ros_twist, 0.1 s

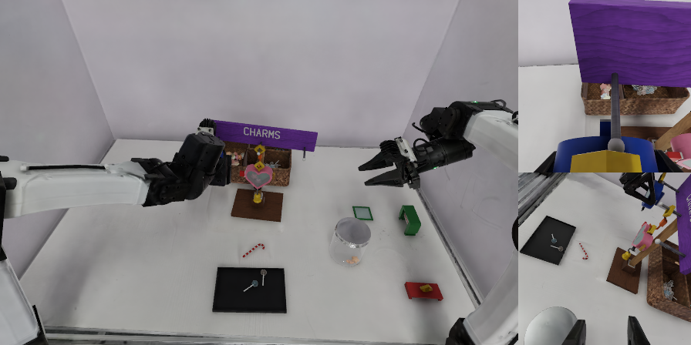R 320 -254 257, 2 87 -50, 92 18 35, 30. L 404 105 217, 90 -8 -43, -9 -100 1, 68. Camera -163 -11 691, 75 0 -67, 2 -100 2

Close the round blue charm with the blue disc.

right_twist: {linear: {x: 0.000, y: 0.000, z: 0.000}, angular: {x: 0.00, y: 0.00, z: 0.00}}
right_gripper: {position: 0.029}
left_twist: {linear: {x: 0.000, y: 0.000, z: 0.000}, angular: {x: -0.01, y: -0.05, z: -0.03}}
left_gripper: {position: 0.055}
